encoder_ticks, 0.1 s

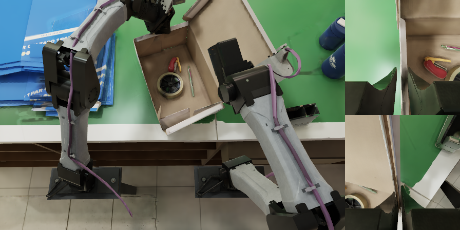R joints 18 63 61 -69 38 74, 227 -235 181, 44 -50 -74, -84 -51 -16, 2. L joints -20 128 116 -43 35 40, 483 -31 125, 24 -70 -67, -95 -32 0, 15. Camera -50 -43 796, 32 0 -95, -1 -100 0
2257,2764,2742,1267,2475,2886,2,1816,3507,3367,1563,2446,2500,15

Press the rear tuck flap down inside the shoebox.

2257,2764,2742,1267,2475,2886,0,1817,3514,3360,1572,2448,2500,9
